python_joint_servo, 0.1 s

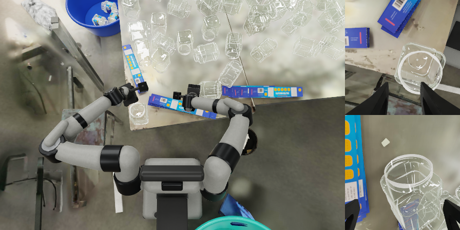R joints -66 24 -94 -87 34 59 5, 474 -127 130, 50 -20 -85, 85 -7 52, 88. L joints -53 75 -56 -129 28 50 -40, 402 196 262, 19 -25 -95, -93 -35 -9, 33. Camera -33 -3 1320, 31 0 -95, 0 -100 0
right.servo_j([-1.156, 0.427, -1.645, -1.527, 0.594, 1.023, 0.081])
right.gripper.move(0.088)
left.servo_j([-0.926, 1.302, -0.980, -2.250, 0.493, 0.877, -0.694])
left.gripper.move(0.033)

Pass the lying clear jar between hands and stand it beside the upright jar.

right.servo_j([-1.151, 0.407, -1.673, -1.506, 0.558, 1.026, 0.092])
right.gripper.move(0.090)
left.servo_j([-0.936, 1.287, -1.004, -2.272, 0.444, 0.886, -0.703])
left.gripper.move(0.034)
